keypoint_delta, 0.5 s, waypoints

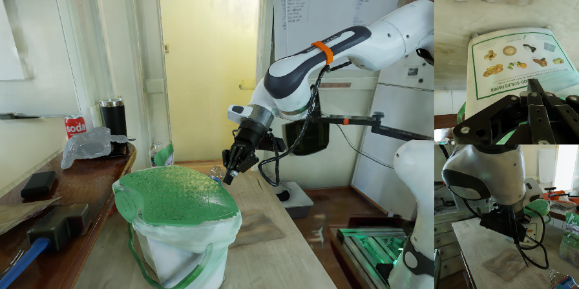R 28 306 545, -45 70 -55, 62 -21 -76, 0. Camera 485, 0 35 94, 100 1 0

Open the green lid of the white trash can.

R496497505499497496494500503
